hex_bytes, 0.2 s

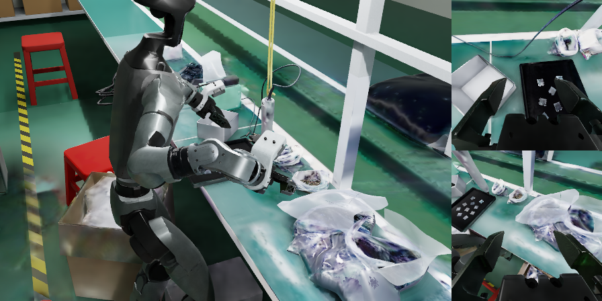R 101 555 806, 48 61 63, 77 5 -64, 82. L -6 648 1273, 75 66 10, 21 -9 -97, 82. Camera 746, 0 51 86, 100 0 0

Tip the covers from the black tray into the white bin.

8008008008008008000007728437EC8467587EA000
